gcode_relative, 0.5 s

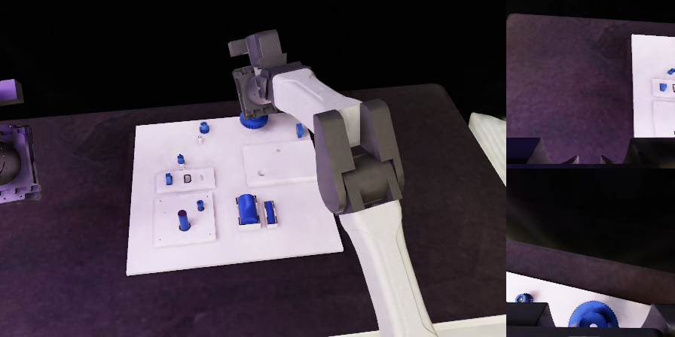R 637 -172 60, 75 9 -65, 12 -99 0, 30. L 378 227 192, 64 0 -77, 0 -100 0, 25. Camera -128 -10 731, 67 -14 -73, -21 -98 -1

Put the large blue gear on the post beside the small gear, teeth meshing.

T1 G91 G1 X-7.0 Y60.1 Z7.2 A0.3 B-3.7 C5.7 S0.0
T2 G91 G1 X0.0 Y0.0 Z0.0 A0.0 B0.0 C0.0 S25.1
